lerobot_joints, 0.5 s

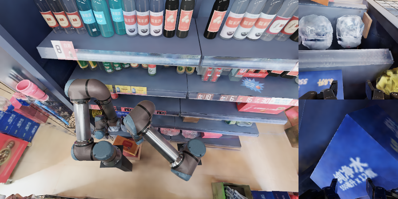R joints 140 -26 109 -86 107 47, 397 264 -476, 83 55 4, 40 -55 -73, 54. L joints 88 -42 140 -53 84 186, 378 447 -549, 71 8 -70, 2 99 13, 53. Camera -196 -11 729, 55 1 -83, -2 -100 -2
{"right_j1.pos": 140.4, "right_j2.pos": -26.0, "right_j3.pos": 109.3, "right_j4.pos": -85.6, "right_j5.pos": 107.0, "right_j6.pos": 47.2, "right_grip.pos": 62, "left_j1.pos": 88.1, "left_j2.pos": -41.5, "left_j3.pos": 140.4, "left_j4.pos": -53.3, "left_j5.pos": 84.0, "left_j6.pos": 185.5, "left_grip.pos": 61}

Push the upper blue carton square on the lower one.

{"right_j1.pos": 138.6, "right_j2.pos": -26.1, "right_j3.pos": 108.4, "right_j4.pos": -84.9, "right_j5.pos": 105.4, "right_j6.pos": 47.3, "right_grip.pos": 61, "left_j1.pos": 88.1, "left_j2.pos": -41.5, "left_j3.pos": 140.4, "left_j4.pos": -53.3, "left_j5.pos": 84.0, "left_j6.pos": 185.5, "left_grip.pos": 61}
